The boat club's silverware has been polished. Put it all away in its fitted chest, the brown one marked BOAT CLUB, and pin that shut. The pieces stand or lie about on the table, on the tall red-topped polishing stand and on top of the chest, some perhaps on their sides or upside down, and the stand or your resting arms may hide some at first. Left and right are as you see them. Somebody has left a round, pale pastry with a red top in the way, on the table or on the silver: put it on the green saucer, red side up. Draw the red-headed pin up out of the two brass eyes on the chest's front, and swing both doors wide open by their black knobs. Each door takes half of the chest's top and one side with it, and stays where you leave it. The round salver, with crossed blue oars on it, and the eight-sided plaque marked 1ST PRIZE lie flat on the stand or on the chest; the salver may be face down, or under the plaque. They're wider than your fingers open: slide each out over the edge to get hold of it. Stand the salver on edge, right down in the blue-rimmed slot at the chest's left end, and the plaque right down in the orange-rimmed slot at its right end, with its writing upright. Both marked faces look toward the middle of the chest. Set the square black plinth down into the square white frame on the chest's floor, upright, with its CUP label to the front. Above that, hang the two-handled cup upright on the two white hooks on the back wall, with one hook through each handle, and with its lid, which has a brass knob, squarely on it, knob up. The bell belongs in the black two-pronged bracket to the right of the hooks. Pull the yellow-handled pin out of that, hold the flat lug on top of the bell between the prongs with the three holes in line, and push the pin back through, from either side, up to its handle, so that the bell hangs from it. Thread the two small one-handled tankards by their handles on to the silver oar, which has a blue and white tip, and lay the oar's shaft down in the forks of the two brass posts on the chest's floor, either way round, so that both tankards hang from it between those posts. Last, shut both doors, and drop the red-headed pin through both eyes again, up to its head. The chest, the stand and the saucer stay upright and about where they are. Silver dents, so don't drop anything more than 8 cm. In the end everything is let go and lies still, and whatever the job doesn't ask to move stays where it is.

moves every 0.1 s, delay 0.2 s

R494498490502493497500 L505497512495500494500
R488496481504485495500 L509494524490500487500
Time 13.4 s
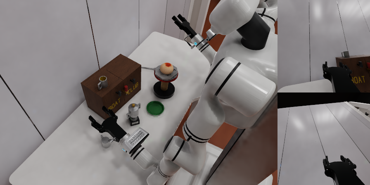C549 R546647514434456561553530579062e605633448 L458671373426478564563512577062e527636313

R489494479505483493500 L510490526487501483500e465461437
R489494479506484493500 L512487528485502482500e472463451
R488491481506483494500 L514487531486503481500e480470467
R487493479506483494500 L512491527488502482500
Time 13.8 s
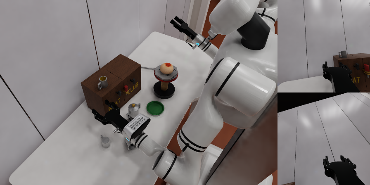C549 R540646504418459541535520591062e608630455 L461669384424501565564511576062e520628300

R488493479506483494500 L512496523489501484500
R487494479506483494500 L513496525490501484500
R488493480506484492500 L515496523490500484500
R489494480506484491500 L516496520489500484500
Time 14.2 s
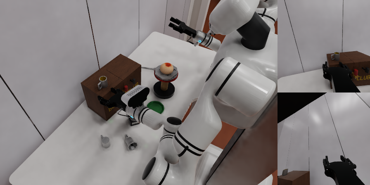C549 R535644494408465515513510599062e608623466 L466665395429530563568509573062e512621296

R491491485507486490500 L519498515489501484500
R492493485508488488500 L522497512489502485500
R495491489508491486500 L524500506488503486500
R496491494509493485500 L526500503488503487500
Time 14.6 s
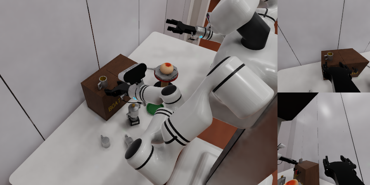C549 R531643485402480493493501600062e605609477 L473664401439556556570505571062e502617306

R498492497509495484500e492443523 L528503496487503487500
R499493498509497484500e494442517 L531503492487504487500
R502494499509499484500 L532505486486504488500
R502494500509500484500 L532506483486505488500
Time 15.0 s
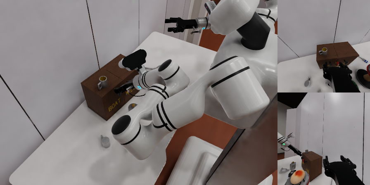C549 R531642482401505485484492598062e600588486 L484665400454576546574503568062e495612317

R500494501505500491500 L520504490492503493500
R500495500505500491500 L519503489492502493500
R504501497506500485500 L528505484489503490500
R500495499505500491500 L520504490492503493500
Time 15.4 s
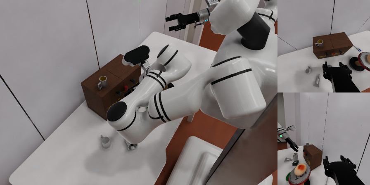C549 R533641481404525486482486597062e596570488 L494667394467587536577502564062e492608324

R499497497504501490500 L520504489492503493500
R504503493504502484500 L527505484489503490500
R500497497503501491500 L520504489492503492500
R499499496502502491500 L506501497498502498500
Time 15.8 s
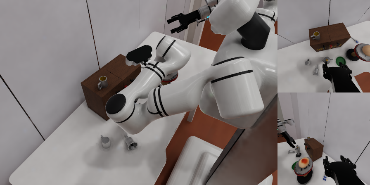C549 R535642479411545489480484597062e593556485 L505669389481595524579500561062e491607328

R505507490502503484500
R502504485501503483500
R501506485500504483500
R501508483499504483500
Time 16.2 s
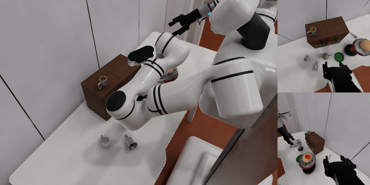C549 R537645475422563494481486597062e590542478 L506669388483596523580500559062e491606330

R503509481499505483500
R503510480499504483500
R504511479498504483500
R502506488499502490500
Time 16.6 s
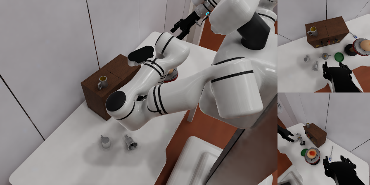C549 R539650468441580498487493599062e584531466 L506669388483596523580500559062e491606330

R501506489499501492500
R504508489499503489500
R503507488500502489500
R501504494500500494500
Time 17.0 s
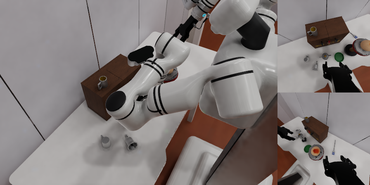C549 R541653462455589498492498600062e578526458 L506669388483596523580500559062e491606330

R501503495500500495500
R502504495500502495500e495498492
R501503494500501495500
R502504495499502494500
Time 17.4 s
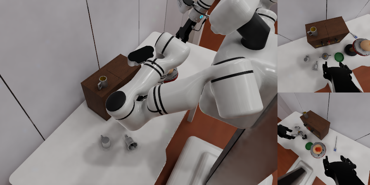C549 R542655459463593499493498600062e576525453 L506669388483596523580500559062e491606330

R501503496500501495500
R502503497500501495500e501500502
R501503496500500496500
hold
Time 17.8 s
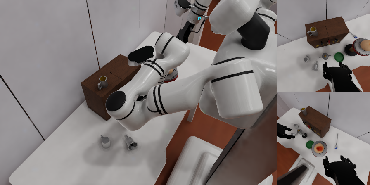C549 R543656456471596499497501600062e576524453 L506669388483596523580500559062e491606330

hold
hold
hold
R501508504498494505492 L487503502507499501463
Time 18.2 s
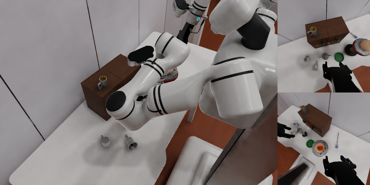C549 R543657456472596499495500600062e576525454 L506669388483596523580500559062e491607327

R502515507496488509492 L474507505514498502463
R505519509494491510495 L468508501515498505476
R505519507494488511500 L471505501515500508494
R507519508494488510500 L473503502514502510500
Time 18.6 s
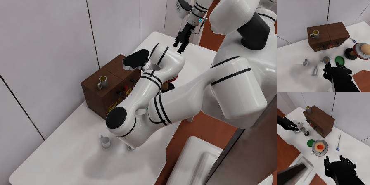C549 R542661458462592490479503598055e575532461 L498671390479590538581494559026e494609314

R506519507494487510500 L473503502513502511500
R505521504494486510500 L474502502513502511500
R506522501495486510500 L475503502513502511500
R504524495495486510500 L476503501513502511500
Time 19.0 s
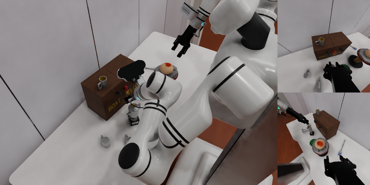C549 R543669462452584474459505591055e578547475 L488671392468576557584496554026e505612294

R502526492494487510500 L477502501512502511500
R499527483494487509500 L486502500507501507500
R497528477495488508500 L497501500
R496521479496491506500
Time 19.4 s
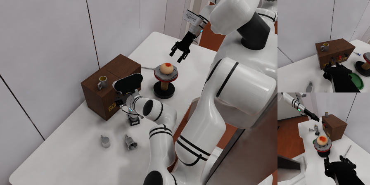C549 R543679459447573458441503581055e579566482 L479672393459561568586500551026e516614284

R496520479497493504500
R491522476497493505500
R489524472496492506500
R495515481497495503500
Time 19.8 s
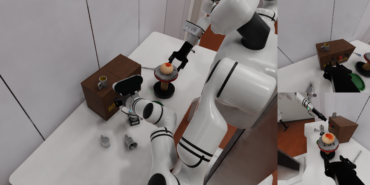C549 R539688451446567449432501573055e578580482 L479672393459561568586500551026e517614283

R493515482498498501500
R486518482
R486519480499498501500
R491513486
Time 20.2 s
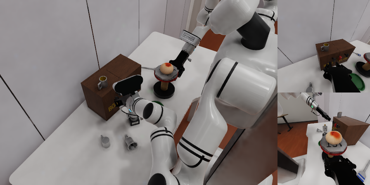C549 R535695443446563444428500570055e577590479 L479672393459561568586500551026e517615283

R492510489
R492510491
R492509492
R495507493
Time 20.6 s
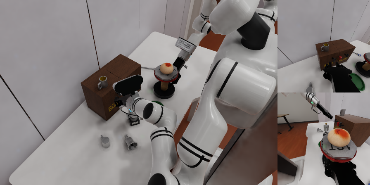C549 R531700438447563443427500568055e575595476 L479672393459560568586500551026e517615283

R496505494
R498503497500500500473
R499501499500500500473
R499500500500501500484
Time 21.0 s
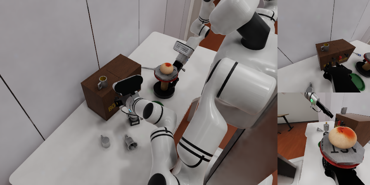C549 R530702436447563443427500568045e574597475 L479672393459561568586500551026e517615283

R500500500500501500493
R500500500500500500493
R500500500500500500493
R502500500
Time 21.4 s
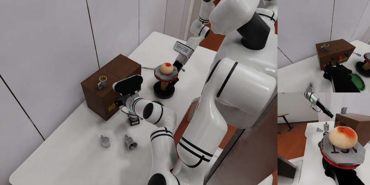C549 R530702436447563443427500568036e574598475 L479672393459561568586500551026e517615283

R504500499
R505500498
R507500497
R509500497
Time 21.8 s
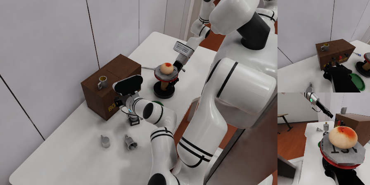C549 R530702436446563444428500569036e574597475 L479672393459561568586500551026e517615283

R510501496
R508501496
R506501496
R506501496
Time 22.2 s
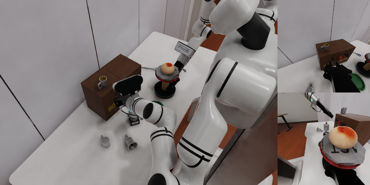C549 R531702436445563444428499570036e575597476 L479672393459561568586500551026e517615283

R506500496
R506500496
R506501497
R505501497
R505500497
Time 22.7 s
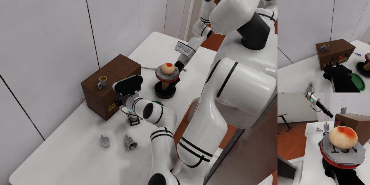C549 R531702436445563444428499570036e575597476 L479672393459561568586500551026e517615283

R507500496
R508501495
R509501495
R509501495
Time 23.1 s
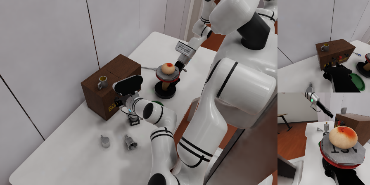C549 R531702436445563444428499570036e575597476 L479672393459561568586500551026e517615283

R509501495
R508501495
R506501497499498499521
R504501498499498499521
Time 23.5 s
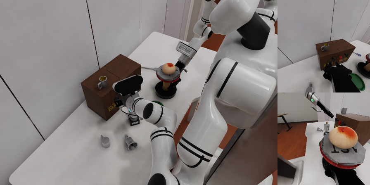C549 R532702436445563445428499570036e575597476 L479672393459561568586500551026e517615283

R501501500500499500514
R497499502
R510485513
R523472524
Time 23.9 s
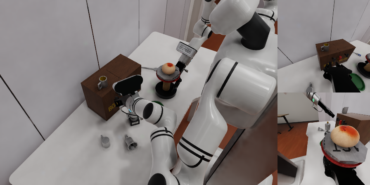C549 R533702436447563443427500569056e576595477 L479672393459561568586500551026e517615283

R527465533503500498506
R526462531504501497506
R523457529507501495500
R524455527509501492500
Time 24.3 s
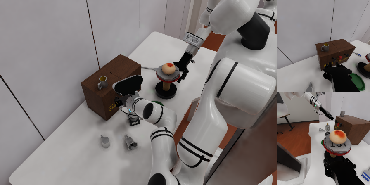C549 R544690445449565444427501569061e578582481 L479672393459561568586500551026e517615283

R510453518512501491500
R501454509514502489500
R484464494512501491500
R473476486511500493500
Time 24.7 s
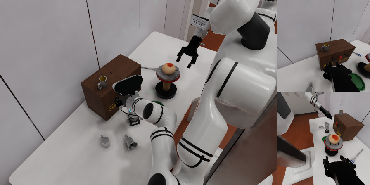C549 R552672451460581457429503571061e576557477 L479672393459561568586500551026e517615283

R474482483509500493500
R485490490506499496500
R488494491505499497500
R488495490504500496500
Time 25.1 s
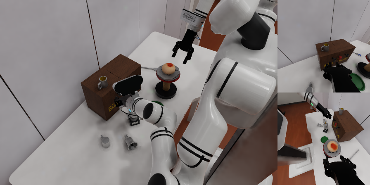C549 R544665446467589467430501572061e570539464 L479672393459561568586500551026e517615283

R485493487504499497500
R490496491504499497500
R492496492503499498500
R493497494
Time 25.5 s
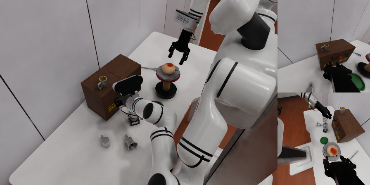C549 R539663442472592473431501573061e566534455 L479672393459561568586500551026e517615283

R494497494501499499500
R495498496502500498500e492498482
R495498496e492497482
R494498495502499499500
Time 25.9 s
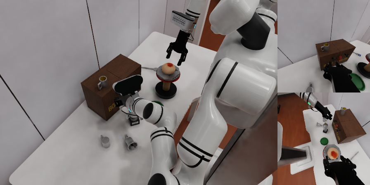C549 R537662440474593475432500573061e563533449 L479672393459561568586500551026e517615283

R496498497
R498499499
hold
hold
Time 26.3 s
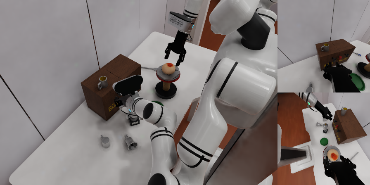C549 R535661438475594476431500573061e561532442 L479672393459561568586500551026e517615283

hold
R498501500504500496500
R496502499507500492500
R495501496508497492500
R496502497508497491500
R497510497505497495500
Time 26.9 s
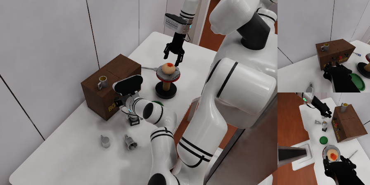C549 R534662438483597484433500574061e558533433 L479672393459561568586500551026e517615283

R498519496502497499500
R500519498
R499516499
R500509500500500500484
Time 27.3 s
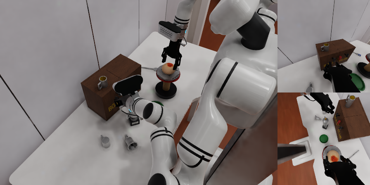C549 R533667437487598488431500573061e554537425 L479672393459561568586500551026e517615283

R501503500500500500484
R500500500500500500490
R500500500500500500494
R500500500500500500494
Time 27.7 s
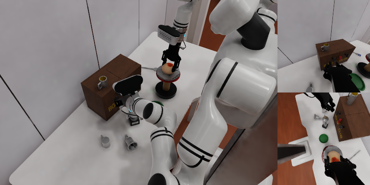C549 R533670437487598488431500572052e553539425 L479672393459561568586500551026e517615283

R500500500500500500494
R500487500500500500504
R500475500
R498481498
R498494498
hold
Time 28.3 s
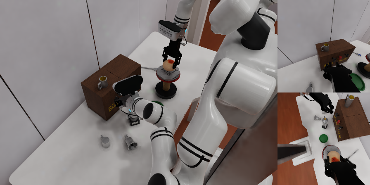C549 R533664437487599488431500572052e555536423 L479672393459561568586500551026e517615283

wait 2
R507501487499500499500
R515503474
R518504471499501500500
R516504473
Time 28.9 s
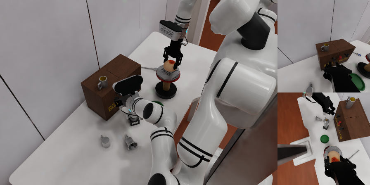C549 R536664431488598487431501572052e556534421 L479672393459561568586500551026e517615283

R515504472499502500500
R515503473
R511508474499503499500
R508514471499504499500
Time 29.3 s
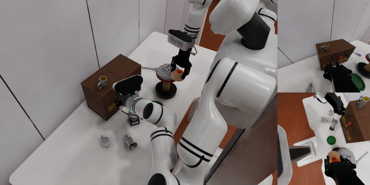C549 R543666419488598486432502573052e557534418 L479672393459561568586500551026e517615283

R509515473500503499500
R501520479500504499500
R491526483501504500500
R493517491501503500500e493516490 Le498499500
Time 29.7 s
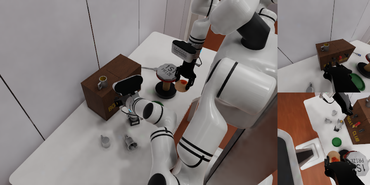C549 R545672408488598485436504577052e556538409 L479672393459561568586500551026e517615283

R496515492501502499500
R485520496501505499500
R479525498501505500500
R480525502501505500500
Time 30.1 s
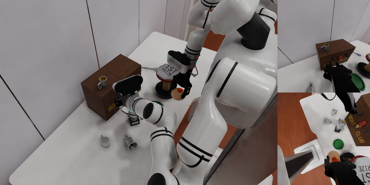C549 R539680403487598486440503580052e552546406 L479672393459561568586500551026e517614283

R480524503501504499500
R478523506501504499500
R479521507501505499500
R489514505501503499500
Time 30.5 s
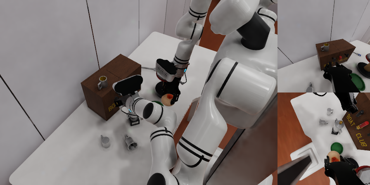C549 R529689404485598489445502584051e547554411 L479672393459561568586500551026e517614283

R491511505501503500500e496512515
R489511503
R491511502500503499500
R493509504
